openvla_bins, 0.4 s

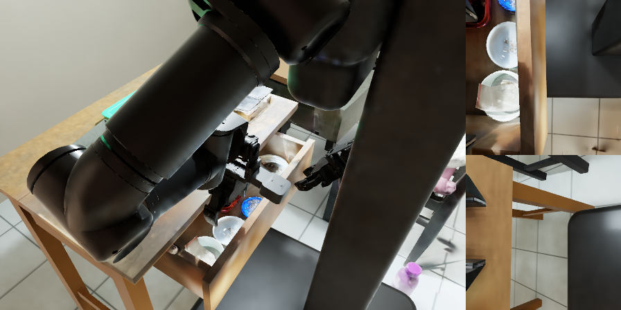R 219 78 1097, -54 33 77, -55 56 -62, 57. L -17 136 824, -9 77 64, -55 49 -67, 107. Camera 642, 0 -75 -66

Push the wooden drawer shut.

99 115 142 128 127 129 136 128 128 128 128 128 128 254
